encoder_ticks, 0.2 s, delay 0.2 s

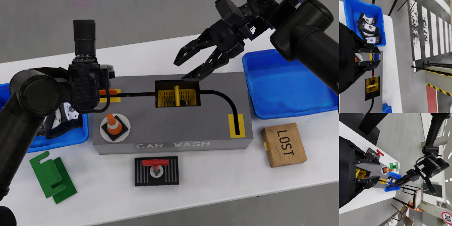R joints 85 -157 -59 -43 -80 -17 77, 556 -31 317, -21 82 -53, 97 25 0, 42. L joints -69 40 -55 -87 117 57 63, 612 178 278, 57 -5 -82, -11 -99 -2, 24. Camera 139 71 1118, 36 -6 -93, -16 -99 0
3017,259,1378,1555,1140,1858,2925,42,1261,2502,1426,1059,3377,2696,2764,24

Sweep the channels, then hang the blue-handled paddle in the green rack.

3017,259,1378,1555,1140,1858,2925,43,1277,2505,1426,1056,3358,2682,2748,0
